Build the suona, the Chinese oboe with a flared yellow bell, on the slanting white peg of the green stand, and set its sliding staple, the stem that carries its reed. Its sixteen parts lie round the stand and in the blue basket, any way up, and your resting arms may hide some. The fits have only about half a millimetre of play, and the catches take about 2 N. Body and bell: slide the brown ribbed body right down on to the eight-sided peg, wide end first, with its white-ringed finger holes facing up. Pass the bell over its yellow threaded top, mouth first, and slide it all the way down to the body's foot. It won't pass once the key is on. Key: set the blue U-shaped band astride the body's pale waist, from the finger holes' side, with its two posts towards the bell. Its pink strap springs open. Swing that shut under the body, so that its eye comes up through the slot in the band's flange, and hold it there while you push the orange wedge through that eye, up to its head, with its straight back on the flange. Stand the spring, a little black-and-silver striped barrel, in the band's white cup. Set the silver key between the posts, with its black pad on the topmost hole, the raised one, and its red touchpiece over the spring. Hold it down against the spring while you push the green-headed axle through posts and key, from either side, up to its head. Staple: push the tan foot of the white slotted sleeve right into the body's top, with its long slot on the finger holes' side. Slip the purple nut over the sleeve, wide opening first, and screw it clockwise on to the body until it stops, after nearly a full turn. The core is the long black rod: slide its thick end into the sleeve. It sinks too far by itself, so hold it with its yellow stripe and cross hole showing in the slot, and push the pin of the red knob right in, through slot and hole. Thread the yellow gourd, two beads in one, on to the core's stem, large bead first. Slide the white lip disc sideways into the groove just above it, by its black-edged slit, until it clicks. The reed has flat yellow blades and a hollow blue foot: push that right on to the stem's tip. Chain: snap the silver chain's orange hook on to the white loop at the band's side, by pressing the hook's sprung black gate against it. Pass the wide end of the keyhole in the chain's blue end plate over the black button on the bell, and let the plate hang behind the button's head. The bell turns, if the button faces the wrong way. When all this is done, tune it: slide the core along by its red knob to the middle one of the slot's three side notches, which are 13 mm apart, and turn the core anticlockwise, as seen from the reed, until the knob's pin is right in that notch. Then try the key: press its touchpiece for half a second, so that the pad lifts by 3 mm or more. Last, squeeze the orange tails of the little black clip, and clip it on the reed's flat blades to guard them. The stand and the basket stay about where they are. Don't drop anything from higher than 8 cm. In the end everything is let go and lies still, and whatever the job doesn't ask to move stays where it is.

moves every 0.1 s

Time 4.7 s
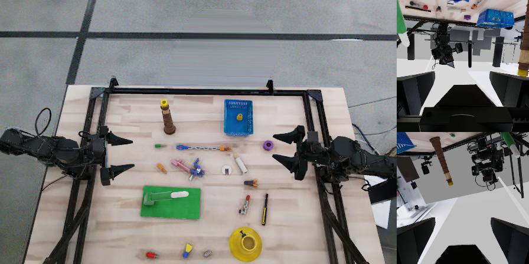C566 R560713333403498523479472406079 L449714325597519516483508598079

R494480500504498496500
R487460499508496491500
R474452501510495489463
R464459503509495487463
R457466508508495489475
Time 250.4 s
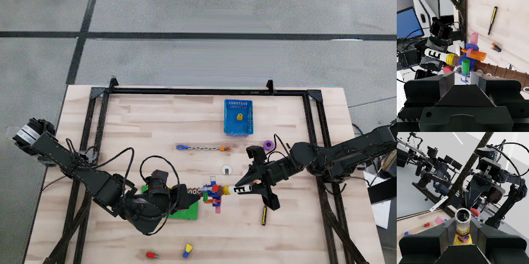C566 R528694291410495457467444576017 L502694287587545522454589502022

hold
hold
hold
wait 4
R500500500500500499514
R500500499500500500512
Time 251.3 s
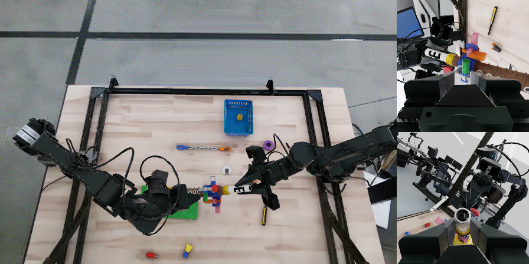C566 R528694291410496457466445576023 L502694287587545522454589502022

R500501500500500500510
hold
R500498500
R500498500
R500497500
R501498500
R501498500
R501498500
R500498500
R500498500
R500498500
R500498500
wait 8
R510501504
R520502509
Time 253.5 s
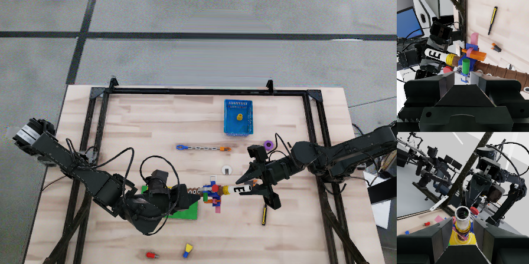C566 R530694292410496457467445576028 L502694287587545522454589502022

R524503511500500499500
R522504511501500498500
R516511513504499494500
R512516515506498490500
R511521518509498486500
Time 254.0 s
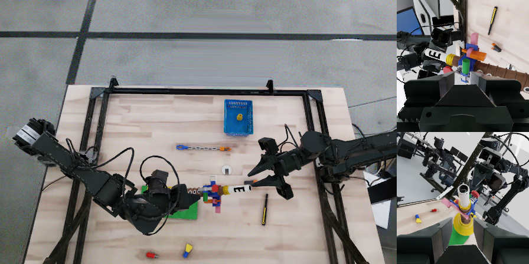C566 R539698299410507456460444573028 L502694287587545522454589502022

R512522520510498485500
R513524522511497484500
R513524522511497484500
R513524523510498484518
R514523522510497484518
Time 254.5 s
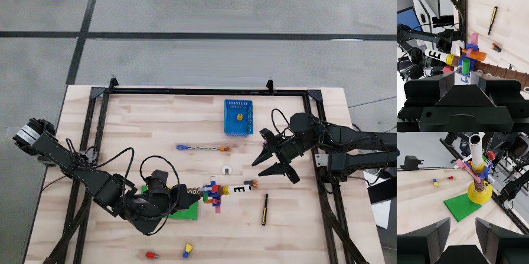C566 R545710311419539457441446560039 L502694287587545522454589502022

R514524523511497483511
R513524523511497483500
R513524523511498484500
R514524523510498484500
R514524524510498483500
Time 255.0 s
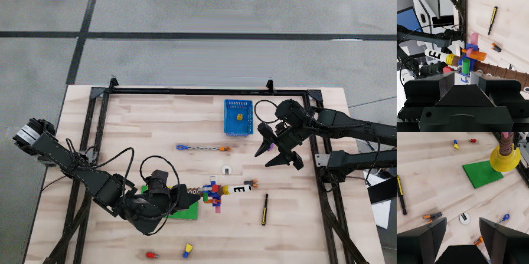C566 R552722322437568463424456548046 L502694287587545522454589502022

R513524524511498483500
R513524524511498484500
R514524524511498484500
R514523524511498483500
R514523524511497483500
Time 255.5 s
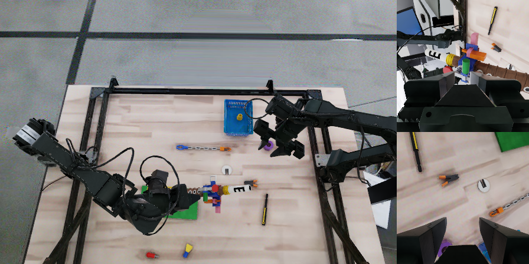C566 R560734334461589475412472537046 L502694287587545522454589502022

R514524524511497483500
R514524525510498484500
R514521523510498485500
R512518519509498487500
R509514515507498489500
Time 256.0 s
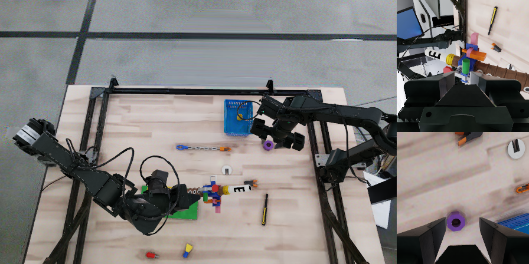C566 R566745345486598490405489530046 L502694287587545522454589502022

R504508509504499494500
R504506507503500496500
R504507507503500495500
R505508507503499494500
R504506507503499496500
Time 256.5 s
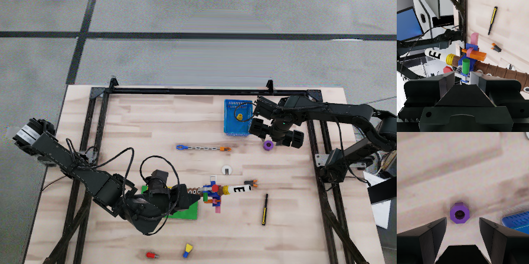C566 R568748348495600495404496529046 L502694287587545522454589502022

R503504505502499497500
R503504504502500497500
R502504504502500497500
R502504504
R502503504501500498500
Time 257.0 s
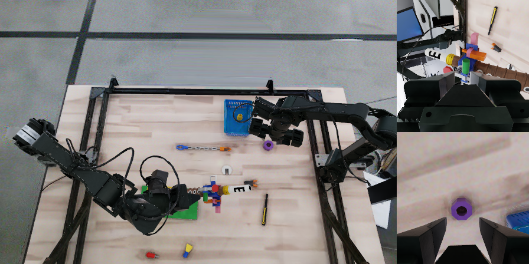C566 R570750350499600498404499528046 L502694287587545522454589502022

R502503503501500498500
R501502502
hold
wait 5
R500508499
R500515498
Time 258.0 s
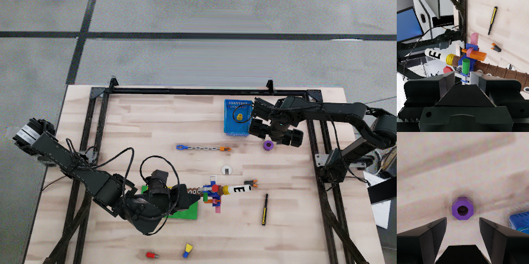C566 R570753351500600499404501528046 L502694287587545522454589502022

R501516499500499499500
R500512500
R500510500
R500509500
R500505500
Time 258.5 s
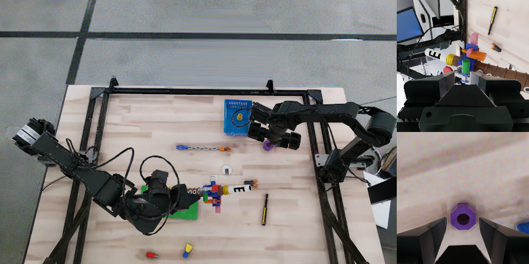C566 R570758351501600499404501527046 L502694287587545522454589502022

R500504500
R500505500
R500506500
R500505500
R500505500
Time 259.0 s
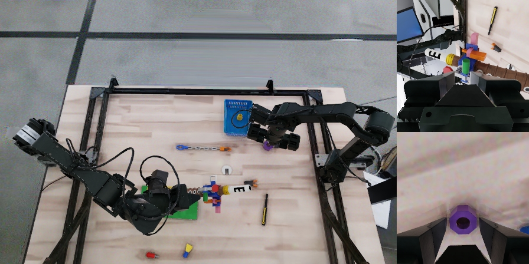C566 R570761350501600499404502527046 L502694287587545522454589502022

R500504500
hold
hold
hold
hold
R500500500500500500460
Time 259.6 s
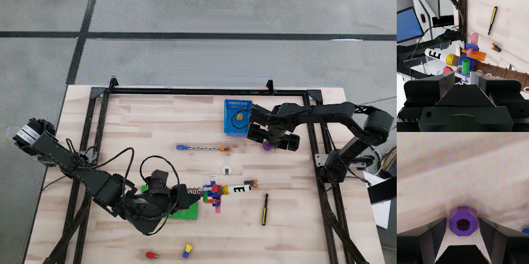C566 R570761350501600499404501527046 L502694287587545522454589502022

R500500500500500500460
R500500500500500500464
R500500500500500500464
R500500500500500500464
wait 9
R500488500
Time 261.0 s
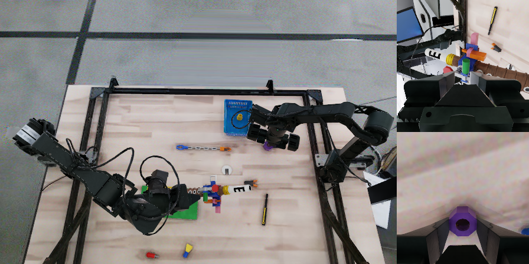C566 R570761351501600499404501527036 L502694287587545522454589502022

R500476500
R498479500502495501490
R497489500504491502490
R495492501506486502490
R495492501506483502490
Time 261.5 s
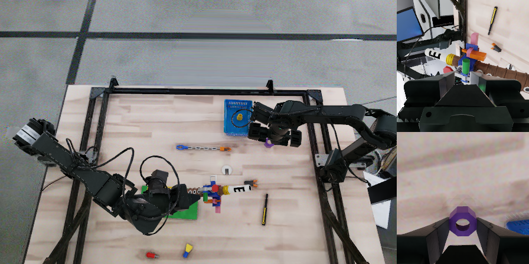C566 R569754351499600504401499513036 L502694287587545522454589502022

R494492501507482502490
R493492500507482502490
R494492500507481501490
R494491500507481501490
R494490500508482501490
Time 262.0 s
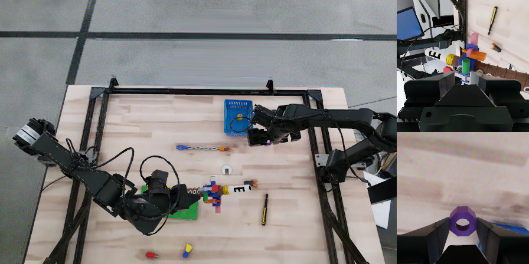C566 R567750351493599514402496480036 L502694287587545522454589502022

R494491499508482501490
R494490499508482500490
R494490499508482500490
R494489499509482501490
R494490499509482500490
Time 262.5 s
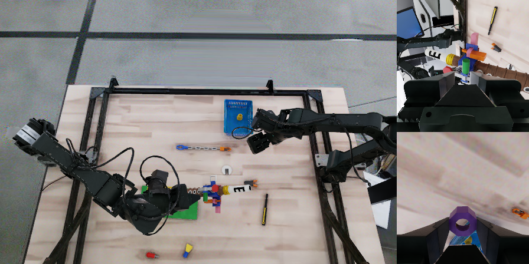C566 R564745351487596524412500453036 L502694287587545522454589502022

R494490499509482500490
R494489498508482500490
R495488498509482500490
R495488498509483499490
R495489497510483499490
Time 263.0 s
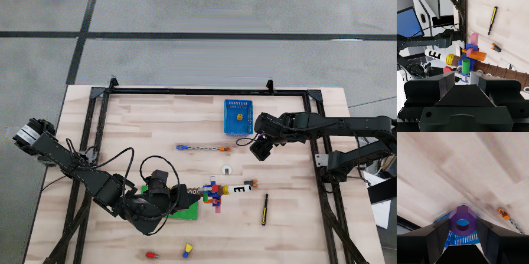C566 R561739351478592533433510427036 L502694287587545522454589502022

R494488497510483499490
R495488497510483499490
R495487497510483499490
R495487497511483499490
R496487497511483499490
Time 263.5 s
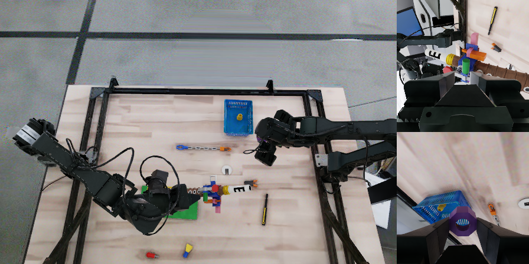C566 R558733350468586541457525413036 L502694287587545522454589502022

R496487497511484498490
R496486497511484498490
R496486496512484498490
R496486495512484499490
R496486495512485498490
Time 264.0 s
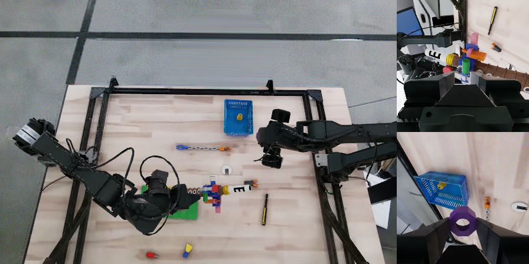C566 R556727348459578546484544412036 L502694287587545522454589502022

R497487495512485498490
R497486495513485498490
R497486495513485497490
R497485495513485497490
R497485494513485497490
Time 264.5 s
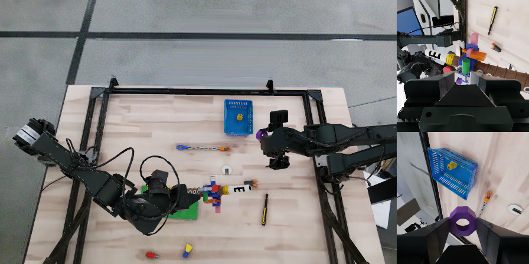C566 R554719346449570550509562422036 L502694287587545522454589502022

R497485494513485497490
R498486494513486497490
R499486493513486497490
R498486493514486497490
R498486493514486496490
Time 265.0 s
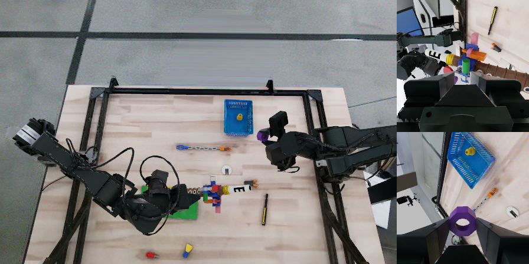C566 R553712343440561551530577443036 L502694287587545522454589502022

R498486493514487496490
R498486492514487496490
R499486492514487496490
R499486491514487496490
R499486491514487496490
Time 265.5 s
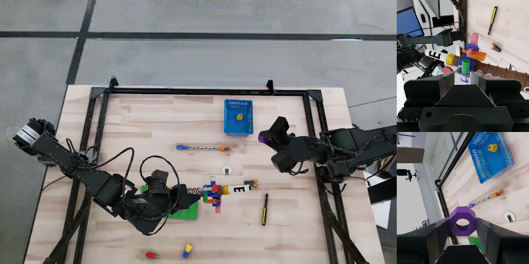C566 R552705339432554550546584472036 L502694287587545522454589502022

R498487491514487495490
R498487491514487495490
R498487490515487495490
R499487490515487495490
R498488489514487495490
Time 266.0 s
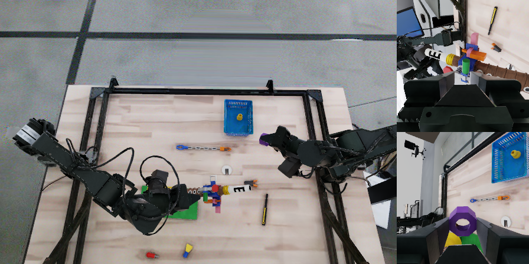C566 R551699334426548546557582505036 L502694287587545522454589502022

R498488489514487495490
R498489489514487495490
R497489488514487494490
R497490487514488494490
R497490487514487495490
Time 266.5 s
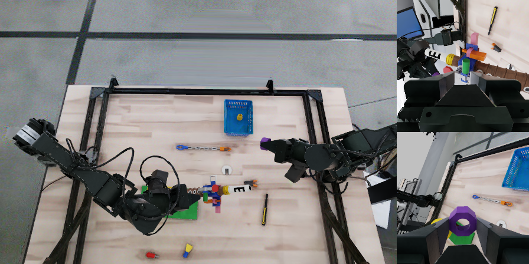C566 R549694328421546541560573534036 L502694287587545522454589502022

R496492487514487494490
R495492486514487494490
R495492484513487494490
R495493484513487494490
R495494483513486493490
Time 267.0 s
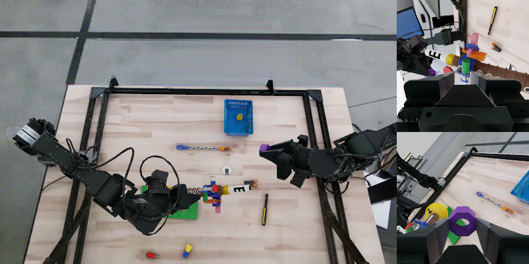C566 R546690320417546532554554565036 L502694287587545522454589502022

R494496483513486493490
R494496482513486493490
R494496481512486493490
R494496481512486493490
R494496481512486494490
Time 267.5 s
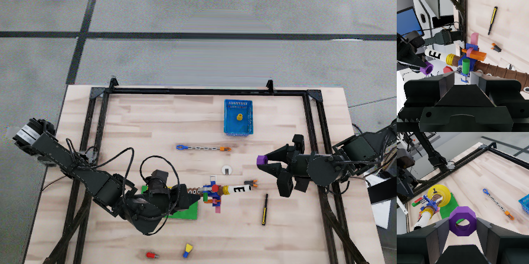C566 R543688310416550522541531586036 L502694287587545522454589502022

R495496481513486494490
R496496481513486495490
R496497480512485495490
R496498480512485495490
R496498481512486495490
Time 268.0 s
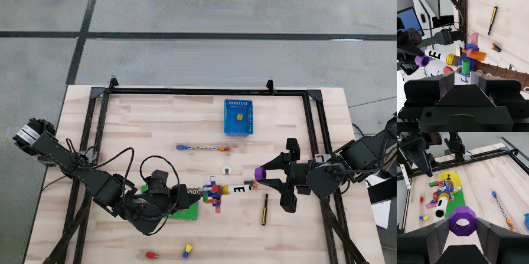C566 R541687300417555512519508598036 L502694287587545522454589502022

R497497481512486496490
R498498488507491498490
R499499490506493498490
R499500489506493498490
R499499491505494498490
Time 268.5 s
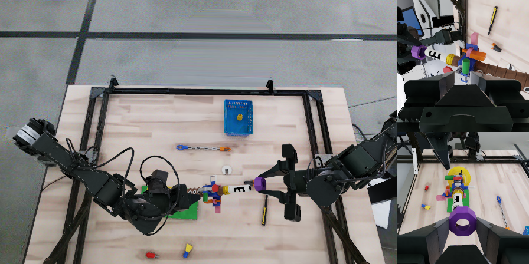C566 R540686294418557507505495600036 L502694287587545522454589502022

R498499494504495499490
R497500495503495499490
R498501496502497499490
R497501498
R496502500
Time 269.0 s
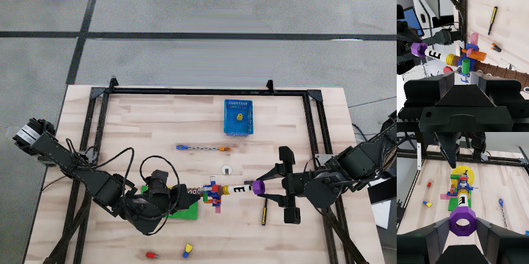C566 R539687292419558505499491600036 L502694287587545522454589502022

R496503501
R496503500
R496503500
R496503499
R498502499
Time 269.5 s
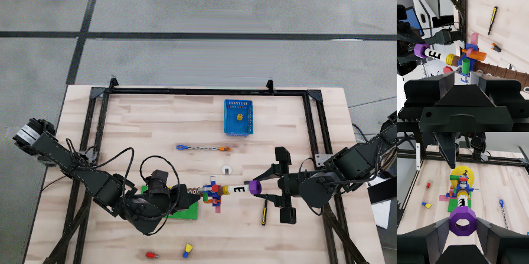C566 R537688292419558505499491600036 L502694287587545522454589502022

hold
hold
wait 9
R496502501500500501490
R491504501500500502490
R493503500
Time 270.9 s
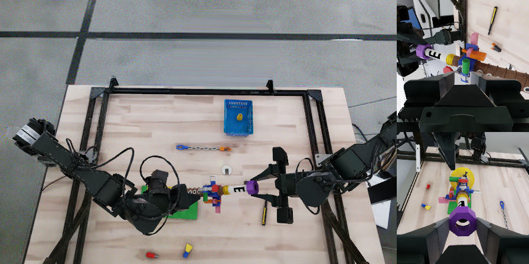C566 R535689292418557504499491600036 L502694287587545522454589502022

R495503500500500501490
R495502500499501502490
R495503500
R497502501
R498503501
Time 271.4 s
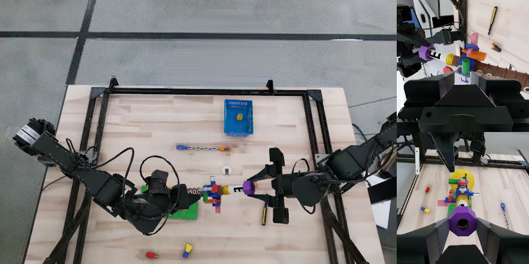C566 R533690292417555505500492600036 L502694287587545522454589502022

R497502500
R497501500
R498502499
hold
R499502500
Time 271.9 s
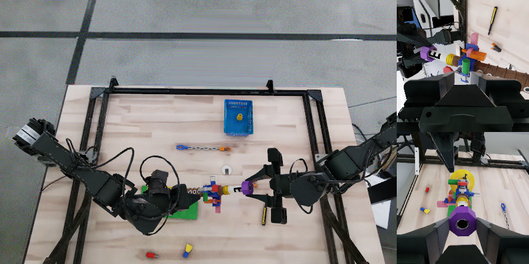C566 R532691292417555505500492600036 L502694287587545522454589502022

R499502501
R498502500
R498502499
hold
hold
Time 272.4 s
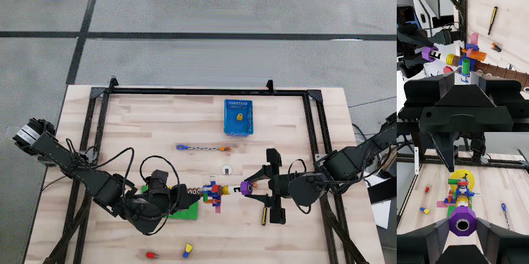C566 R532691292417555505500492600036 L502694287587545522454589502022

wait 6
R498501501
R495503500500499499490
R490506501
R487509501
R492506500
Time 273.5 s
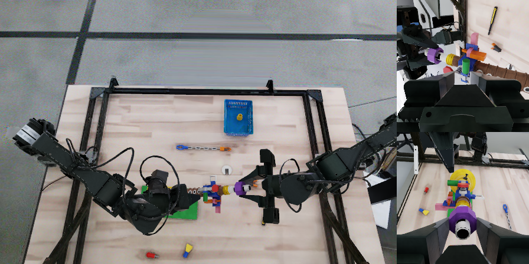C566 R528693293417556504499492600036 L502694287587545522454589502022

R493505501
R493506500
R493505501
R494504500
R494504500
